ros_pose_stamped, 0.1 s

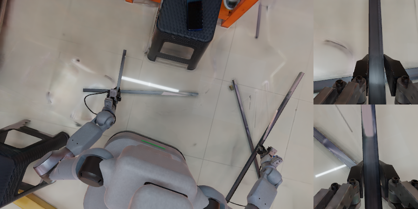R 269 -709 103, 48 -10 -87, -20 -98 0, 21. L 296 349 105, 65 11 -75, 18 -98 1, 20. Camera 293 111 1443, -1 -4 -100, 35 -94 3
right_pose: {position: {x: 0.2692, y: -0.7087, z: 0.1033}, orientation: {x: 0.962, y: -0.095, z: 0.254, w: 0.025}}
right_gripper: {position: 0.0211}
left_pose: {position: {x: 0.2961, y: 0.3490, z: 0.1046}, orientation: {x: -0.932, y: -0.085, z: -0.352, w: 0.029}}
left_gripper: {position: 0.0198}

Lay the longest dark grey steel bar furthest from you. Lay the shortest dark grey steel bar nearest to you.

right_pose: {position: {x: 0.2693, y: -0.7088, z: 0.1033}, orientation: {x: 0.962, y: -0.095, z: 0.255, w: 0.025}}
right_gripper: {position: 0.0000}
left_pose: {position: {x: 0.2734, y: 0.3376, z: 0.1024}, orientation: {x: -0.935, y: 0.019, z: -0.354, w: -0.005}}
left_gripper: {position: 0.0000}
